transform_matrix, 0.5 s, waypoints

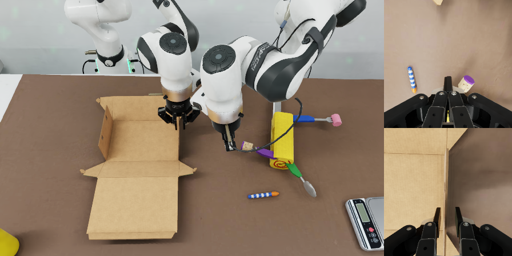R 458 -79 85, -1 1 -100, -6 100 1, 24. L 579 72 158, -4 16 -99, -99 -12 3, 0. Camera 1064 -33 896, -59 -1 -81, -1 100 0
right matrix: -0.998 -0.057 -0.010 0.458 -0.057 0.998 0.013 -0.079 0.010 0.013 -1.000 0.085; gripper: 0.024
left matrix: 0.113 -0.993 -0.045 0.579 -0.979 -0.119 0.163 0.072 -0.167 0.026 -0.986 0.158; gripper: 0.000

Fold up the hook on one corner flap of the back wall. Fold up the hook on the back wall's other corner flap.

right matrix: -0.999 -0.051 -0.011 0.454 -0.051 0.999 0.019 -0.087 0.010 0.020 -1.000 0.088; gripper: 0.044
left matrix: 0.144 -0.989 -0.028 0.596 -0.974 -0.146 0.173 0.017 -0.175 0.003 -0.984 0.094
